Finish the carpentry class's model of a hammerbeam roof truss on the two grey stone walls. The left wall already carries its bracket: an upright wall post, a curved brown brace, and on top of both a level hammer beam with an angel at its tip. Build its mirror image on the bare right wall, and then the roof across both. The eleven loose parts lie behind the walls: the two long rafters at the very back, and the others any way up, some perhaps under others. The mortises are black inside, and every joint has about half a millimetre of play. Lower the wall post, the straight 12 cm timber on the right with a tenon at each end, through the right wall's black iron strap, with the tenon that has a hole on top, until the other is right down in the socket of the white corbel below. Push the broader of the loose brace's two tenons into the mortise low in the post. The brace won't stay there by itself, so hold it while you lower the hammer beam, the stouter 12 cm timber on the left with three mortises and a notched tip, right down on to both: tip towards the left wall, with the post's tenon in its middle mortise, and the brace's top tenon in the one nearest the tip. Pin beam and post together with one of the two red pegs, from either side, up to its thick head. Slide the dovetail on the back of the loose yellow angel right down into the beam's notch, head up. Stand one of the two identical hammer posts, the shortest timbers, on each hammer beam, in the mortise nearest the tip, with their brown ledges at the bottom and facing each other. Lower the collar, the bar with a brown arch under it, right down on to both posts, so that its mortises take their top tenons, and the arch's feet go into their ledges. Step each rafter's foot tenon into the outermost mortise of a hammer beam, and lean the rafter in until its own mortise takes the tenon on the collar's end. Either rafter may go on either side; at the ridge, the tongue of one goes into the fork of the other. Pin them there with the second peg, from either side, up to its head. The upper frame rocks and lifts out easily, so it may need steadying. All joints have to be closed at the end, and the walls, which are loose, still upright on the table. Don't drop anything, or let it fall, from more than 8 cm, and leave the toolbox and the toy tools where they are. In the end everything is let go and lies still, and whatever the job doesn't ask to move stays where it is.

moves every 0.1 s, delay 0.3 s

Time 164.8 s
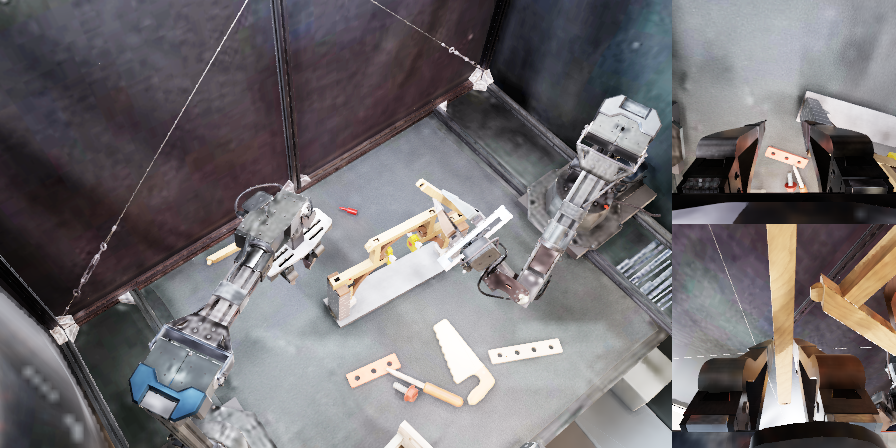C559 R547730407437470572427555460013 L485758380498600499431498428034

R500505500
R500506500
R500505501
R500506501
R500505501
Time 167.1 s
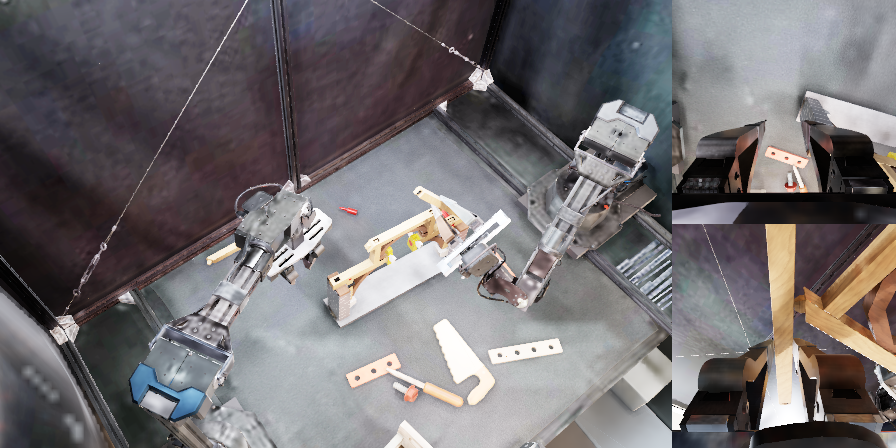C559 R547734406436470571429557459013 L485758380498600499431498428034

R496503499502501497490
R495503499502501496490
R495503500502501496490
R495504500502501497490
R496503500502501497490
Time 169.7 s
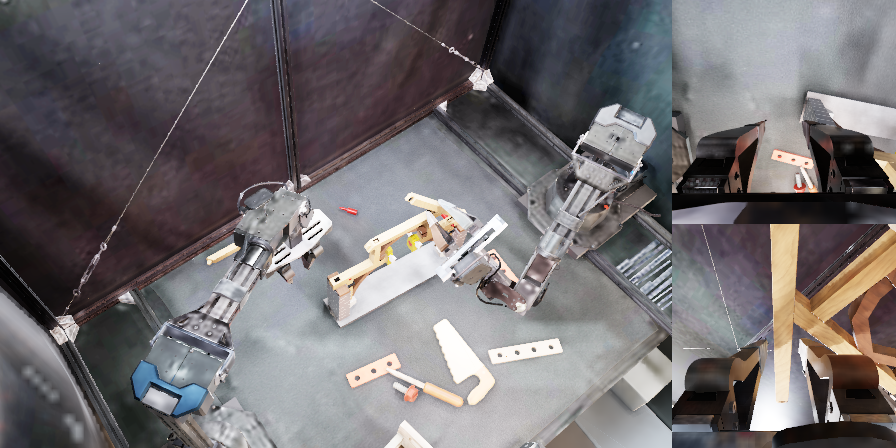C559 R546736404434472570434566464024 L484760381498600498422497437034

R526489515495511505500 L488522541503540495500
R528484525494514507500 L486523544504541495500
R533479537492519507500 L485522546505542494500
R536478545491523505500 L483522547506541494500
R538484557486529499500 L481521548508540495500
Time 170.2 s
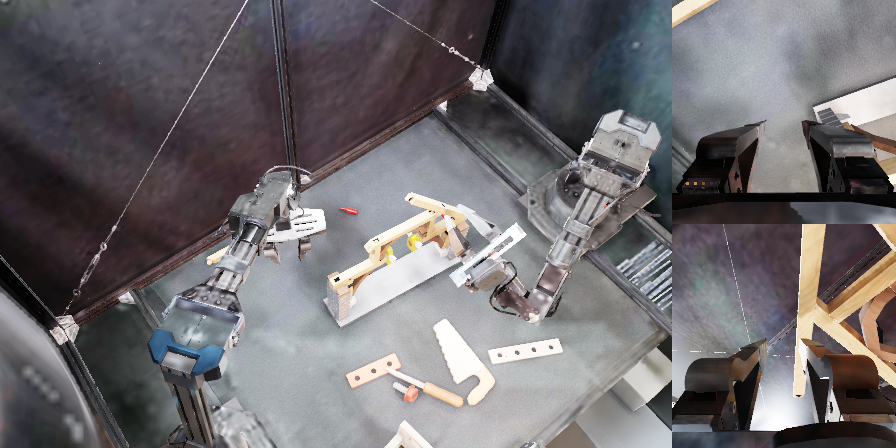C559 R555736403442472576429563469024 L478770394503600498400502492034

R540489564482533495500 L480521548510539496500
R535501565476533489500 L481518546510536497500
R531511561472531485500 L482516544510533497500
R520524552466524483500 L484514538509526498500
R512533543462519484500 L486511533509522498500
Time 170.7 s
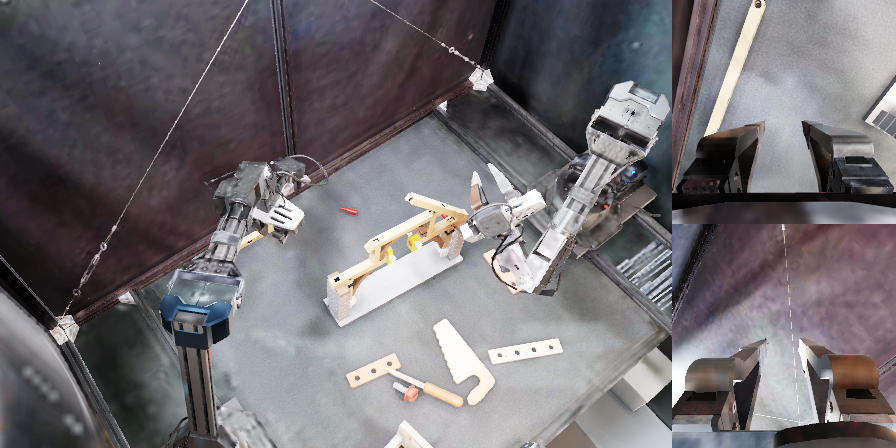C559 R570730424476488596421560488024 L469781413509600503417506556034

R501538531457512488500 L492512524507514498500
R493540521455508493500 L497513517505508498500
R479538510454503501500 L501508511503504498500
R470535504454500506500 L503501507503502499500
R457525497455496513500 L503496506
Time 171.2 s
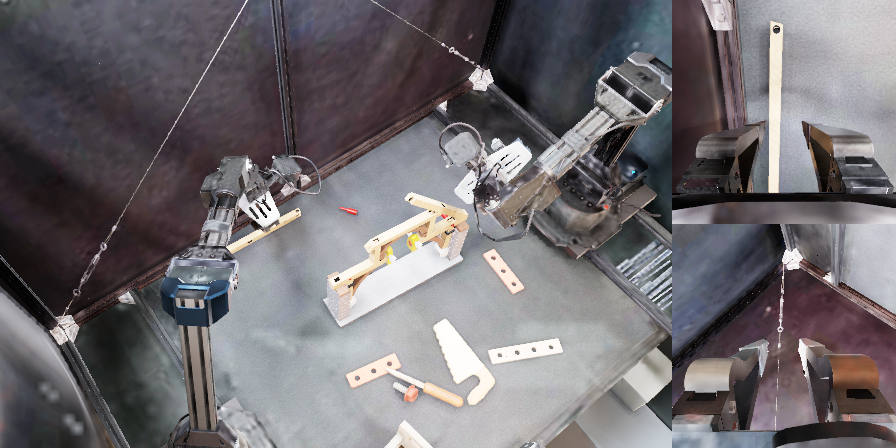C559 R577742444511541590433570476024 L461789425513599508443500582034

R448517493456495518500 L503495505
R442505488460494520500 L503495504
R441497485463494521500 L503495504
R456495475469495512500 L504495504
R471498467473495503500 L503496503
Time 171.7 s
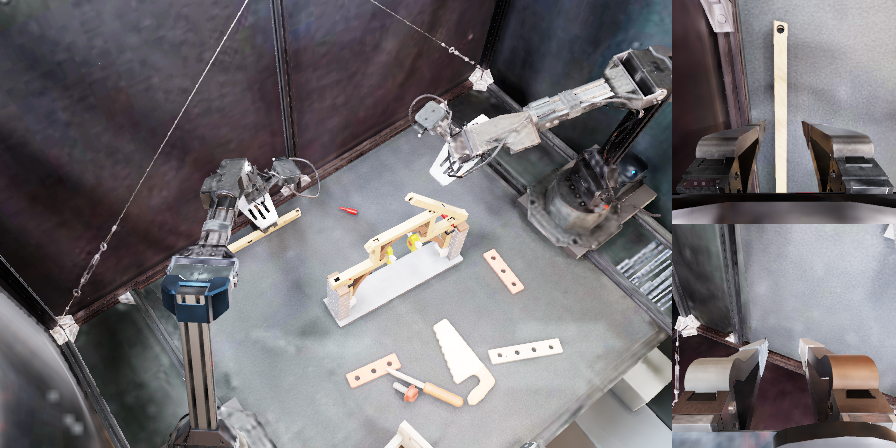C559 R562756444502590544430533436024 L460792426513599509445499584034

R490505464482494494500 L502497502
R502507466488494489500 L501497501
R503505478494496492500 L502497501
R499501487496497497500 L502498500
R496498494 L502498500
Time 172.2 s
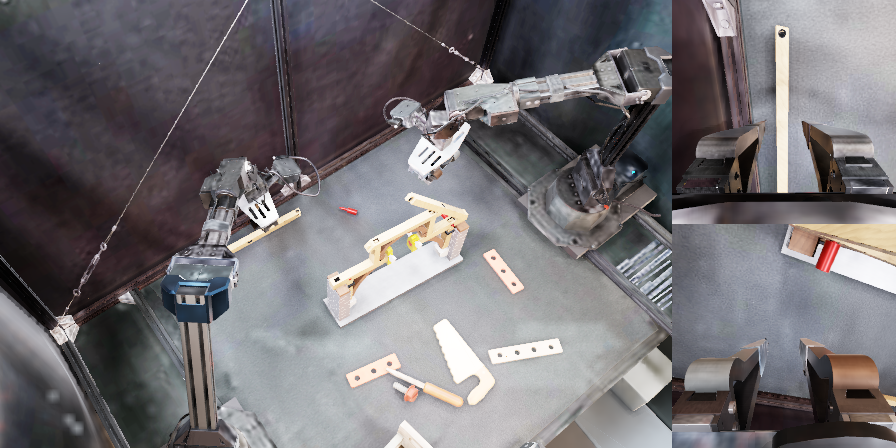C559 R550757434495600506434501425024 L461791427514599510445499584034

R496498497
R495498498
R495497498
R496499498
R497499499
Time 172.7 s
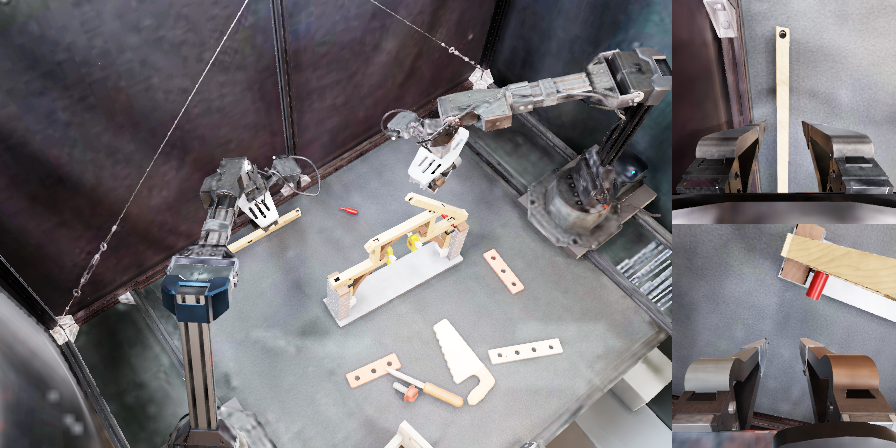C559 R552758430501600502436503423024 L461791427514598511445499584034

hold
hold
hold
hold
hold
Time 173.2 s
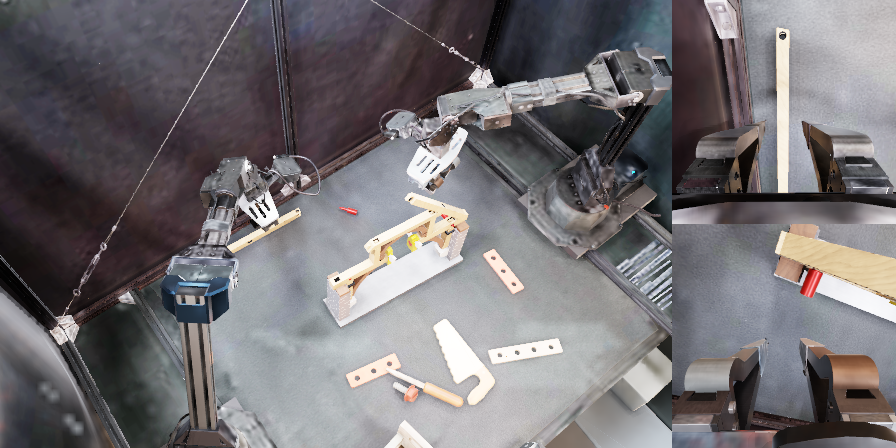C559 R551758429500600501436501423024 L461790427514598511445498584034

L500503500
L499506500
L499509500
L499512498
L499513498
L499516496
L499518496
L499519495497500500500
L499519495497500500500
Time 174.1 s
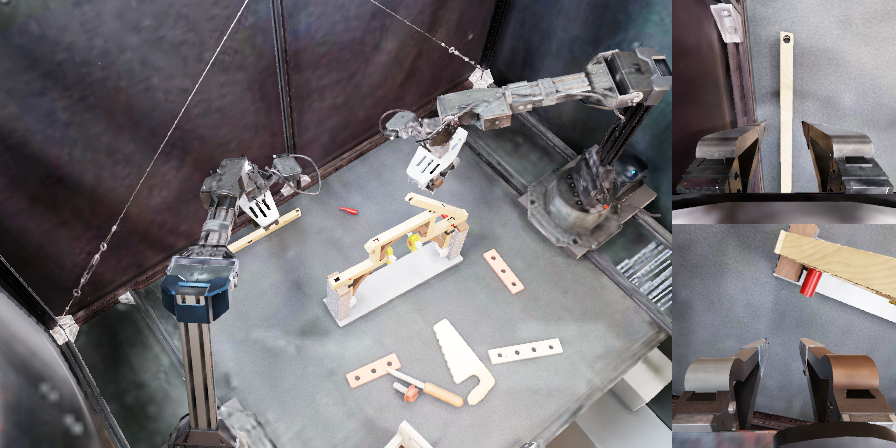C559 R551758429500600501436501423024 L461791428514598513445497583034

L499519495497500500500
L499519495497500500500
L499520495497500500500
L499519496497500500500
L499519495497500500500
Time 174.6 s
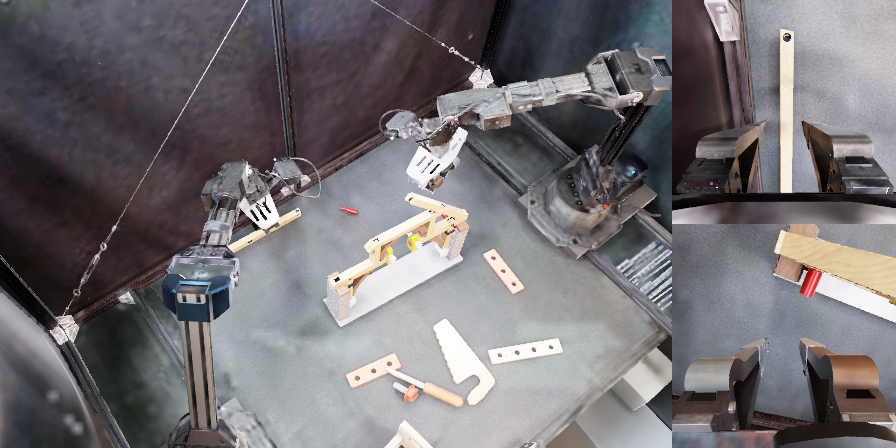C559 R551758429500600501436501423024 L461794429514598514445496584034

L499519495496500500500
L499519495497500500500
L499519495
L499517496
L498517495497500500500
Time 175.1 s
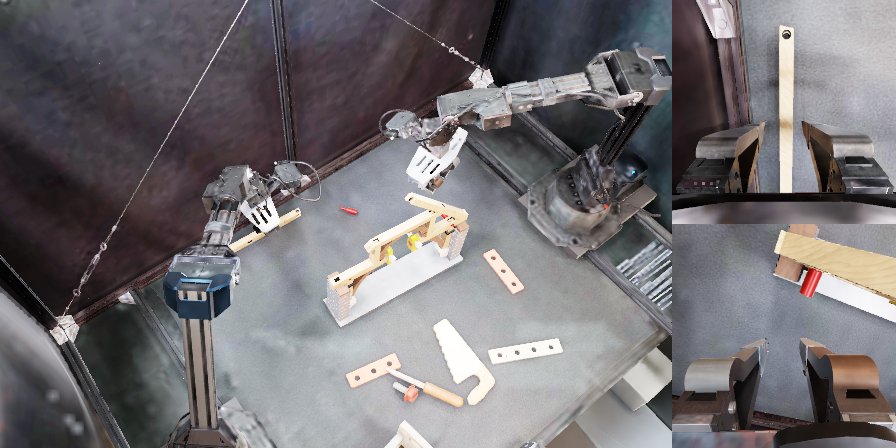C559 R551758429500600501436501423024 L461797429514598513445497584034

L499515494497500500500
L499513494497500500500
L498512495497499500500
L498511495497499500500
L498511495497500500500
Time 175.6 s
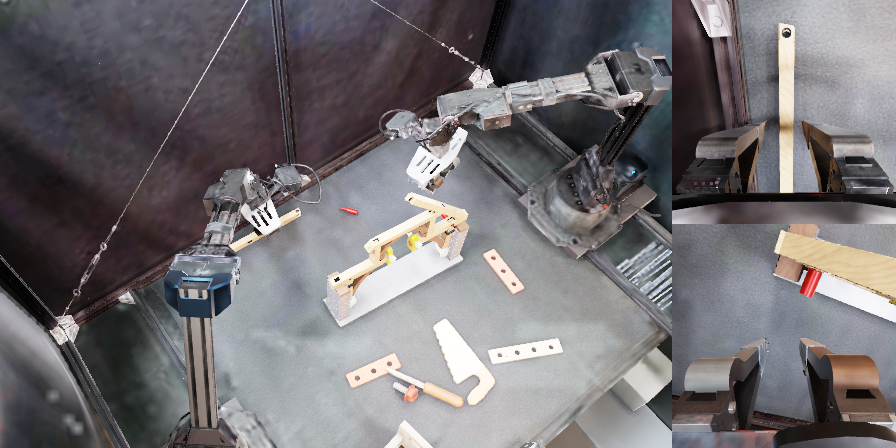C559 R551758429500600501436501423024 L461799429515598513445497584034

L498509496
L498505497
L499503498
hold
hold
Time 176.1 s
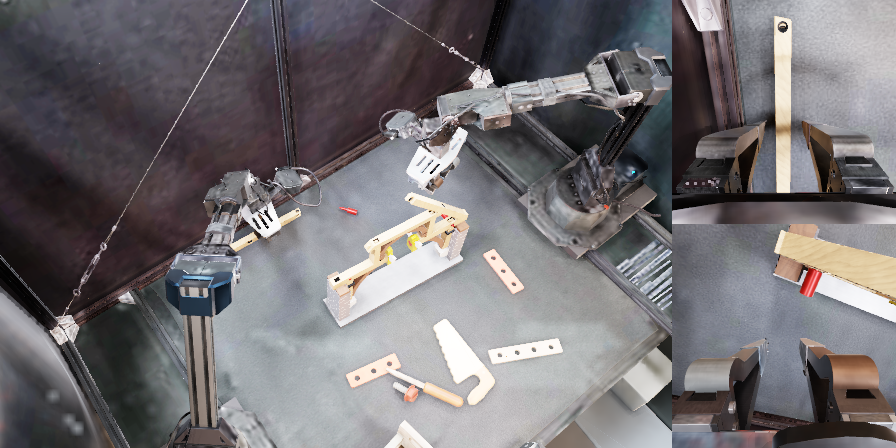C559 R551758429500600501436501423024 L461802428515598511445498584034

hold
L499500500500499500466
L499500500500499500466
L499500500500499500479
L499499501500500500488
L499500500500500500488
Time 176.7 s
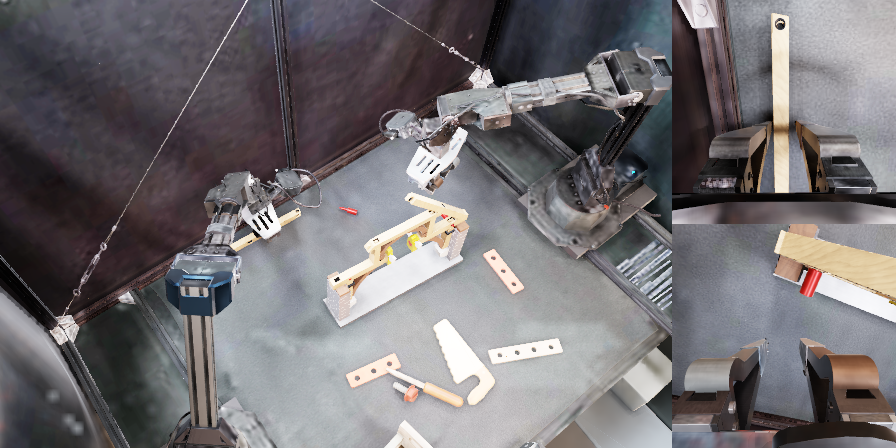C559 R551758429500600501436501423024 L461802427515598511445499584017

L499500501500500500488
L499501500
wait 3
L500489501
L501478502501501501490
L509468507507506506490
L517459514514511510490
L529454500515508520490
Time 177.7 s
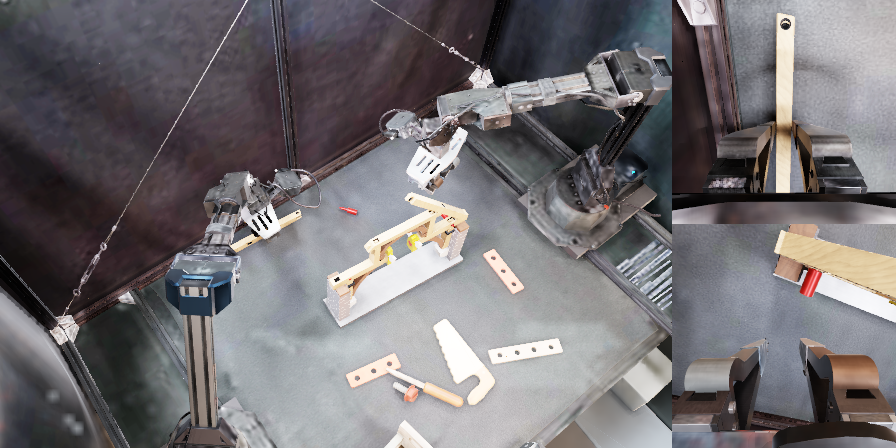C559 R551758429500600501436501423024 L461802426515598509446500584013

L537453483514503529490
L530448470515493534490
L518443466518486534490
L505437470525481530490
L498433474530479527490
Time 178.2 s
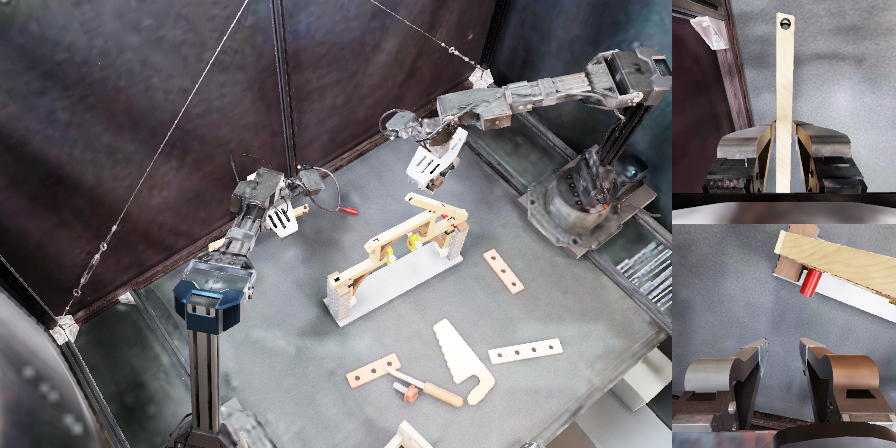C559 R551758429500600501436501423024 L467788424488597522451475584013

L501430478535481522490
L504428480539483518490
L510428481542486513490
L514429480544489509490
L522431479546493505490
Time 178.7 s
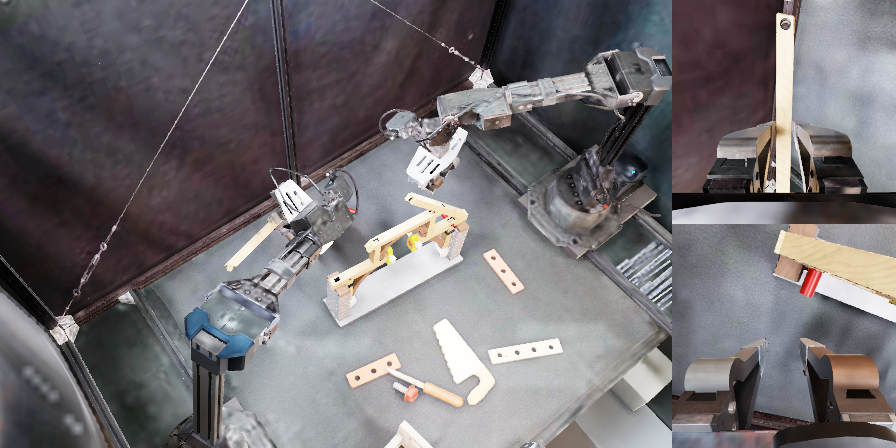C559 R551758429500600501436501423024 L469764411442570542447428546013

L527433477547496503490
L535438475547501500490
L541441474547506497490
L553452473544512495490
L562460473541517494490
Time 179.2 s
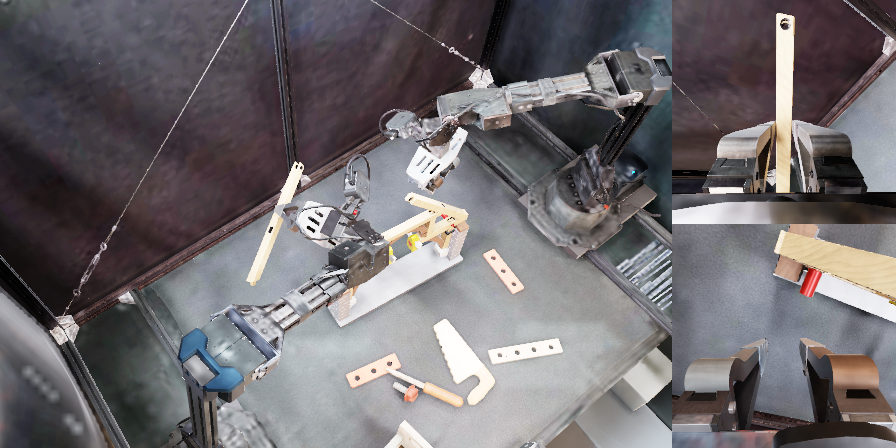C559 R551758429500600501436501423024 L476737403427528563451415482013

L566476477531520496490
L566491482523520498490
L558505488514517501490
L551511493509515502490
L540514496505511502490
